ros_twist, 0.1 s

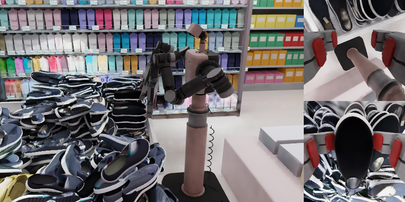R 413 -158 341, 33 -1 -95, -1 100 -1, 66. L 357 102 323, 3 -34 -94, -35 -88 31, 85. Camera 525 1774 1015, -10 -93 -34, -99 10 0

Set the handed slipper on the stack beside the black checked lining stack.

right_twist: {linear: {x: 0.019, y: -0.028, z: -0.036}, angular: {x: 0.03, y: 0.00, z: -0.03}}
right_gripper: {position: 0.018}
left_twist: {linear: {x: 0.000, y: 0.000, z: 0.000}, angular: {x: 0.00, y: 0.00, z: 0.00}}
left_gripper: {position: 0.086}
